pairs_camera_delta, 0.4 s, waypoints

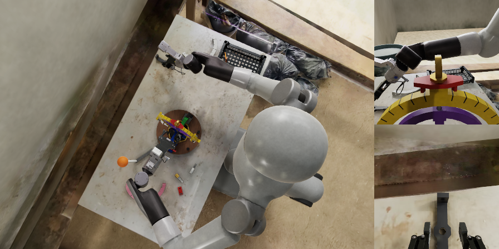R -120 -363 1430, -59 -29 76, 54 -84 9, 40. L -65 41 1188, 51 -77 38, 85 53 -7, 29. Camera 1434, 0 -13 -99

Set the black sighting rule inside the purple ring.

R: position x=-41 y=-21 z=+22 rotation rx=+0.1 ry=-0.5 rz=-0.1 grip=+1 | L: position x=+0 y=-1 z=+0 rotation rx=+0.4 ry=+0.2 rz=-0.1 grip=+1
